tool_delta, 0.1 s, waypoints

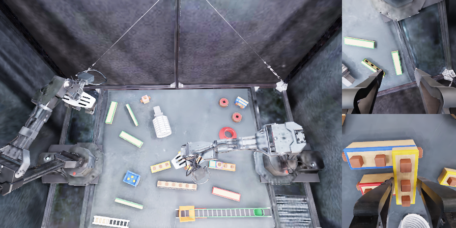R 54 1006 202, -3 100 3, -86 0 -51, 31. L -385 820 377, 0 100 0, -94 0 34, 56. Camera 1056, -2 92 40, 100 2 0

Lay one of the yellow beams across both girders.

R502495518502499500469 L501499500500500500501
